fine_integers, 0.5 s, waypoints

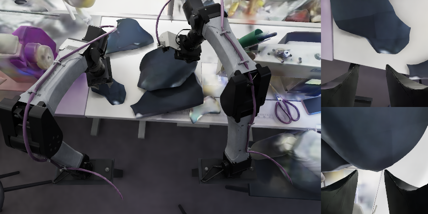R 429 -125 131, 8 31 -95, 99 9 12, 41. L 316 210 111, 22 9 -97, 18 -98 -5, 41. Camera -26 -10 818, 33 -1 -94, -1 -100 0
42884,-12480,13113,-19767,-22052,-4346,4086,31584,21000,11074,-30407,-2614,-3475,4091

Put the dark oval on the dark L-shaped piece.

40065,4769,10815,-25316,-16207,-5282,4178,34052,29040,14178,-30852,7540,-3831,4211
